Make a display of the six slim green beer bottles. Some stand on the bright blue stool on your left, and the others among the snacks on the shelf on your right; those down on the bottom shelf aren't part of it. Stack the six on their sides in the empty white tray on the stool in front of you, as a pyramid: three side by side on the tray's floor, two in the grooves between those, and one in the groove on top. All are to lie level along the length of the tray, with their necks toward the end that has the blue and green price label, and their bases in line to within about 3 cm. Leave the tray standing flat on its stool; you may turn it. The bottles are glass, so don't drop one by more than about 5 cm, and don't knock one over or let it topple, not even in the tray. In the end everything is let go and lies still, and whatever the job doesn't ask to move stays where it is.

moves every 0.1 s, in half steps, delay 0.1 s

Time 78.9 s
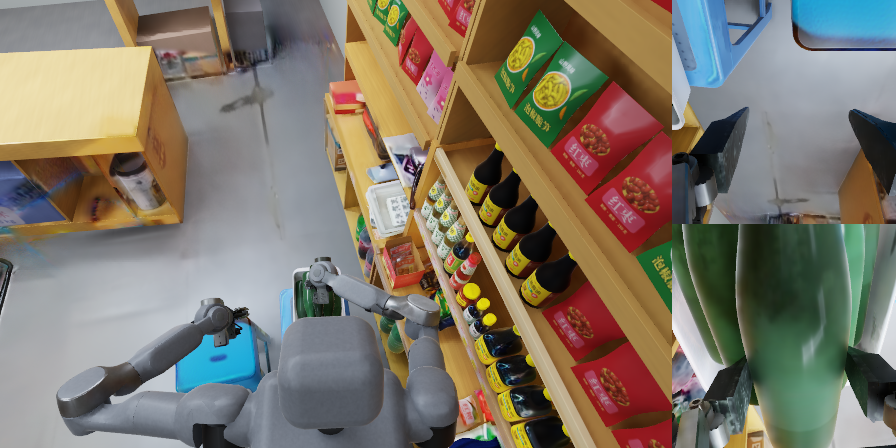C555 R485866419491595529401494489061e567771350 L411844381501592538402508482068e362739285

R504504502
R506502501
R506504499
R504504500
R502504500
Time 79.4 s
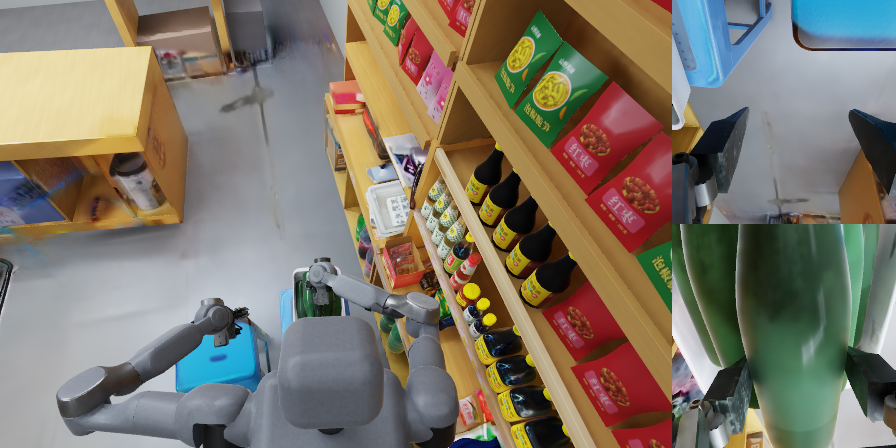C555 R485866419491595530401495488061e567770351 L411844381501592538402508482068e362739285

hold
hold
hold
R500500498502500500528
R500500500502500500528
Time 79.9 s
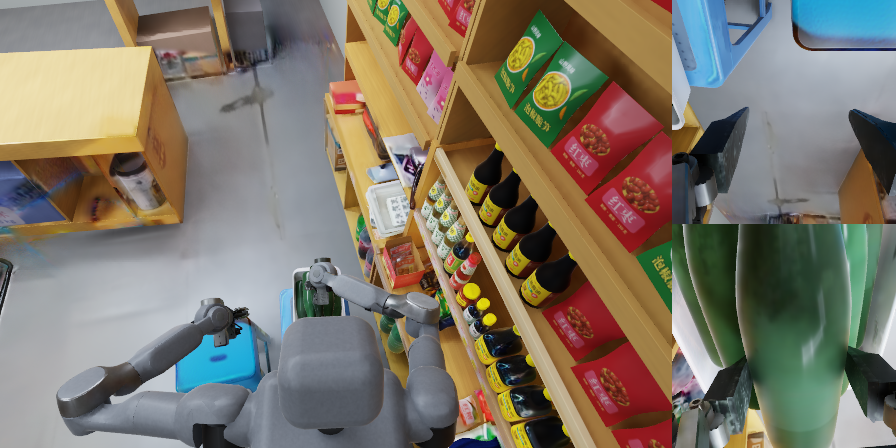C555 R486866420492595531401495488064e567770351 L411844381501592538402508482068e362739285

R500502496500498500523
R506506495498500500509
R506506497
R506506497
R502504498
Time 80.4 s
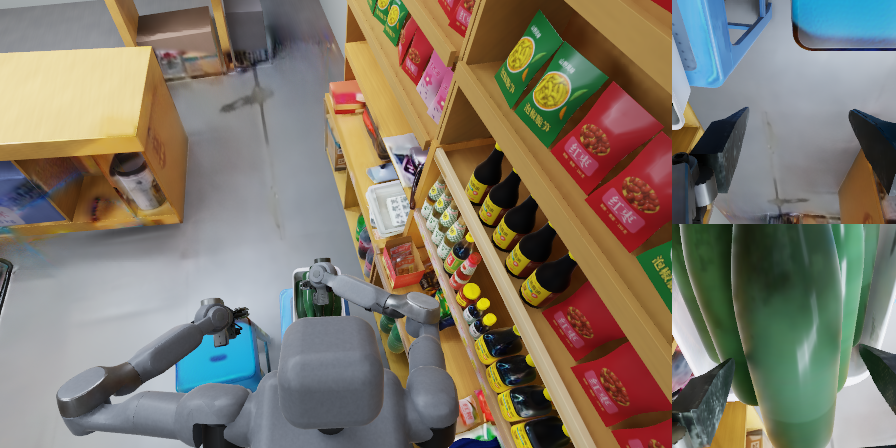C555 R485866420491595531401495488087e567769351 L411844381501592538402508482068e362739285

hold
R501470494
R503438490
R499410492
R497402492
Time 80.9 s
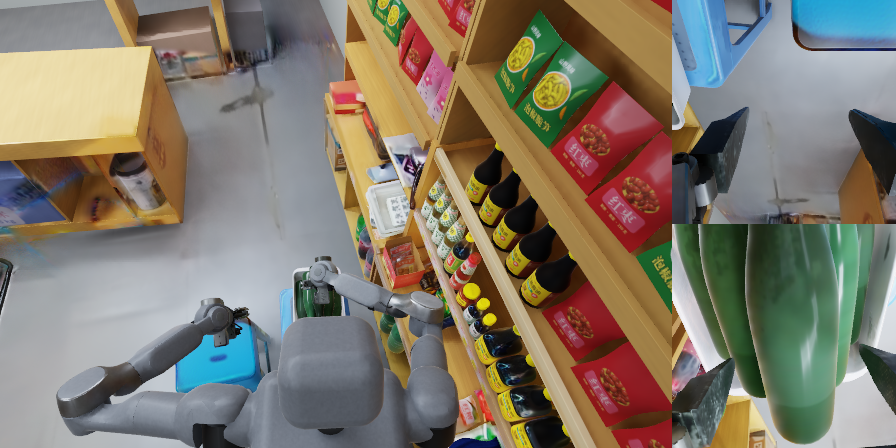C555 R487857417492595529401495489087e571767352 L411844381501592538402508482068e362739285

R497418494e526460519
R498436496e520458520
R504464502
R502486502
hold
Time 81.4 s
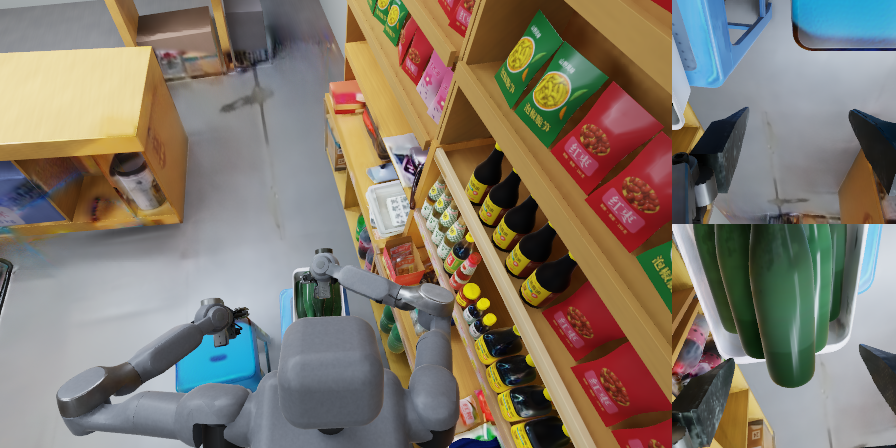C555 R487845416491595530401494488087e575761354 L411844381501592538402508482068e362739285

hold
hold
hold
hold
hold
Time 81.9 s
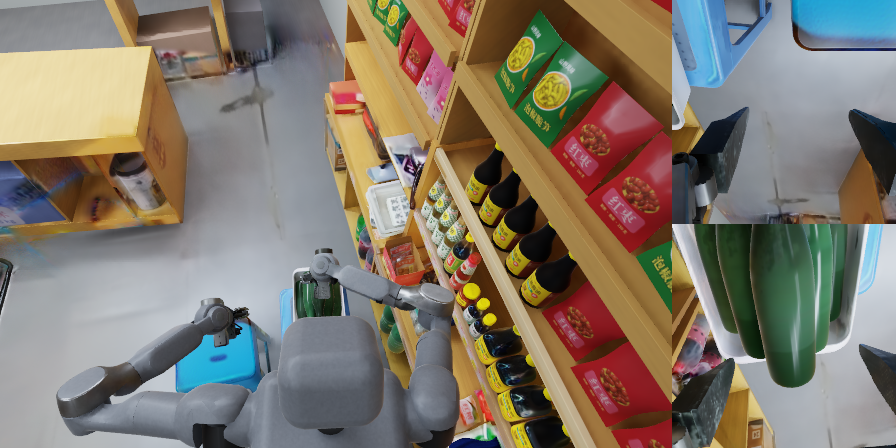C555 R487845416491595530401494488087e575761354 L411844381501592538402508482068e362739285

hold
hold
hold
hold
hold
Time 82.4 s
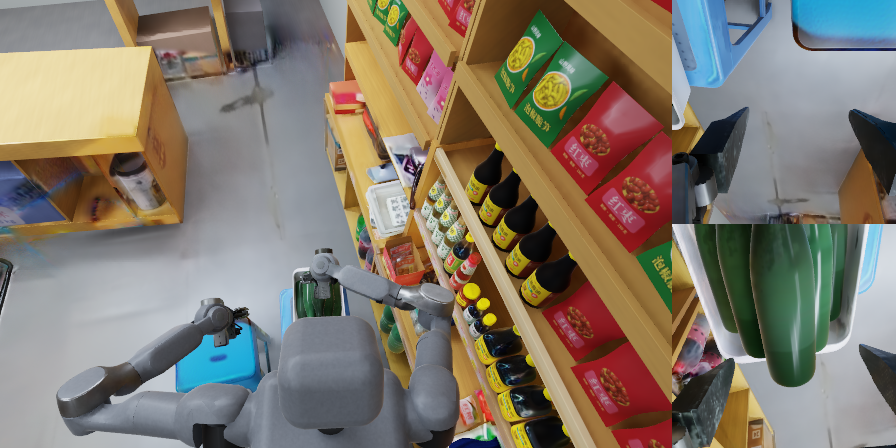C555 R487845416491595530401495488087e575761354 L411844381501592538402508482068e362739285

hold
hold
hold
hold
hold
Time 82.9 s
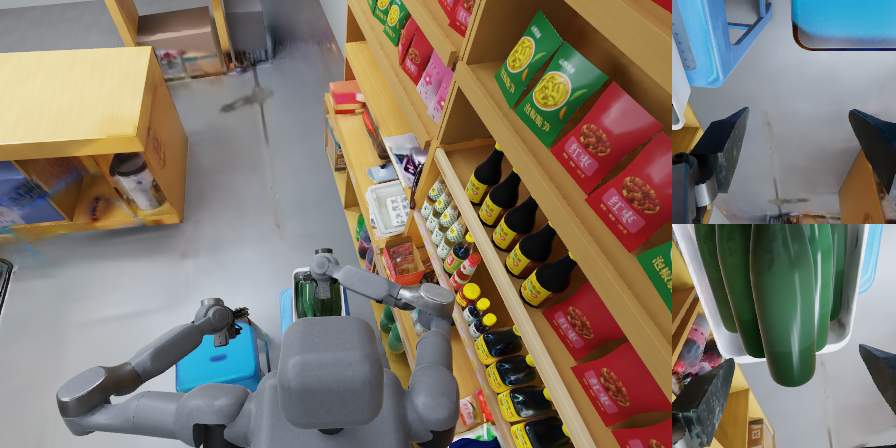C555 R487845416491595530401495488087e575761354 L411844381501592538402508482068e362739285

done
